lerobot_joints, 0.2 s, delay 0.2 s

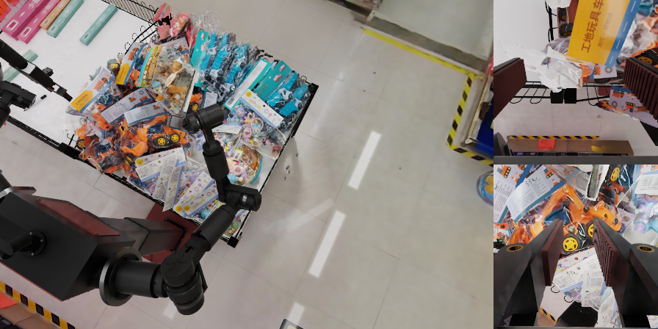R joints -40 75 92 -98 59 112 38, 476 -32 422, 10 51 -86, 31 -83 -46, 29. L joints 36 53 -90 -110 -81 143 -69, 367 472 425, -2 1 -100, 1 -100 -1, 86. Camera 247 -508 1485, 21 12 -97, 47 -88 -1
{"right_j1.pos": -39.8, "right_j2.pos": 74.5, "right_j3.pos": 91.7, "right_j4.pos": -97.8, "right_j5.pos": 58.9, "right_j6.pos": 111.6, "right_j7.pos": 38.4, "right_grip.pos": 34, "left_j1.pos": 36.4, "left_j2.pos": 53.0, "left_j3.pos": -89.8, "left_j4.pos": -109.6, "left_j5.pos": -80.5, "left_j6.pos": 142.8, "left_j7.pos": -68.9, "left_grip.pos": 100}

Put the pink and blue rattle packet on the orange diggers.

{"right_j1.pos": -31.7, "right_j2.pos": 74.5, "right_j3.pos": 81.5, "right_j4.pos": -90.4, "right_j5.pos": 54.0, "right_j6.pos": 121.2, "right_j7.pos": 37.8, "right_grip.pos": 35, "left_j1.pos": 36.4, "left_j2.pos": 52.8, "left_j3.pos": -90.0, "left_j4.pos": -109.4, "left_j5.pos": -80.6, "left_j6.pos": 142.9, "left_j7.pos": -68.6, "left_grip.pos": 100}
